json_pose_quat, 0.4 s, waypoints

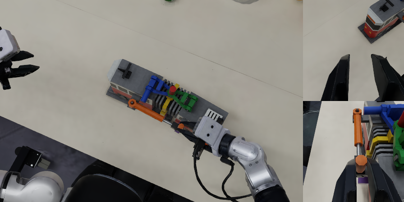R 261 -56 156, 6 88 -46, 100 -7 1, 12. L 243 308 255, 57 -45 -68, -62 -78 0, 27. Camera 105 -42 946, 23 10 -97, 40 -92 0
{"right": {"position": [0.261, -0.056, 0.156], "rotation": [0.351, -0.624, -0.585, -0.381], "gripper": 0.012}, "left": {"position": [0.243, 0.308, 0.255], "rotation": [0.131, 0.866, -0.301, 0.376], "gripper": 0.027}}

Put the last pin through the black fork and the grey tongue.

{"right": {"position": [0.261, -0.056, 0.154], "rotation": [0.351, -0.624, -0.586, -0.381], "gripper": 0.052}, "left": {"rotation": [0.131, 0.867, -0.301, 0.376], "gripper": 0.026}}
